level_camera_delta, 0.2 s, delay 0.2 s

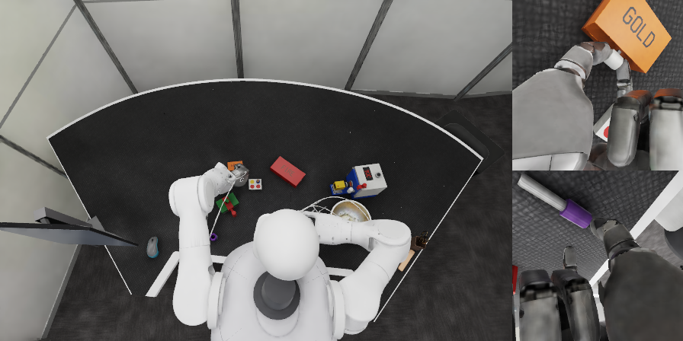R 49 1234 215, -9 99 -4, 88 6 -47, 35, tips -53 -75 197, -50 -118 197, -28 -79 95, -8 -80 88, 11 -86 81. L -106 1252 528, -22 70 68, 97 11 20, 14, tips -45 88 187, -46 111 189, -26 85 90, -5 87 85, 13 92 75. Camera 1293, 0 92 40, 100 0 0

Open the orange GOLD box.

R500500500500500500501t500500500i500501500m500500500 L499480515500500500488t500500500i500500500
